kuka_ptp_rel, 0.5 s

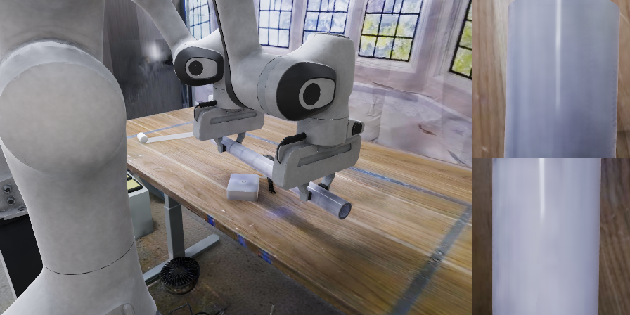R joints -14 5 2 -155 -1 159 -46, 397 -332 107, -1 -1 -100, 99 -16 -1, 36. L joints -33 20 0 -131 1 149 -70, 448 -34 107, -1 2 -100, 99 -15 -2, 37. Camera -106 -632 418, 64 66 -39, 72 -69 0

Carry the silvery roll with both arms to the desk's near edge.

R: PTP_REL {A1 -1.34, A2 -2.42, A3 -2.03, A4 -4.73, A5 -0.21, A6 2.47, A7 -8.67}
R: GRIP(29.3)
L: PTP_REL {A1 -5.71, A2 -4.06, A3 0.22, A4 -7.69, A5 0.83, A6 3.75, A7 -11.73}
L: GRIP(29.5)
